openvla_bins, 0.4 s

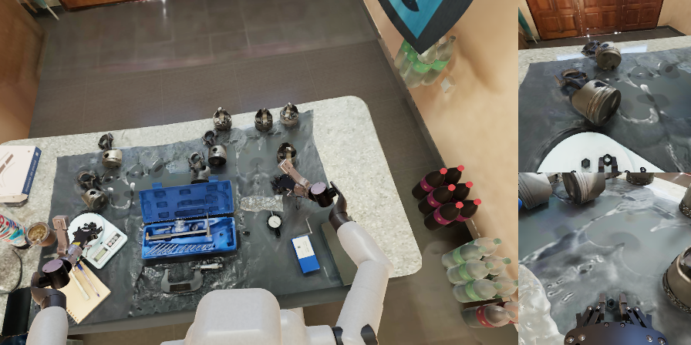R 70 36 1375, -63 -19 75, 62 -71 35, 20. L -657 212 1272, 0 -48 88, 100 -1 -1, 10. Camera 1264, -2 -45 -89

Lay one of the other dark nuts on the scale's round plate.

128 128 128 128 128 128 7 128 128 128 128 129 127 89
